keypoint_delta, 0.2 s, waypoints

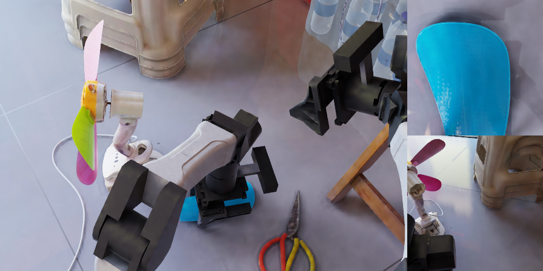R 178 670 545, -70 38 60, 65 1 76, 73. L -14 934 477, -4 100 -1, 21 0 -98, 73. Camera 946, 0 82 58, 100 0 0

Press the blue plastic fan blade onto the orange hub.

R500500500497500497503500503 L500505502499501540516501461
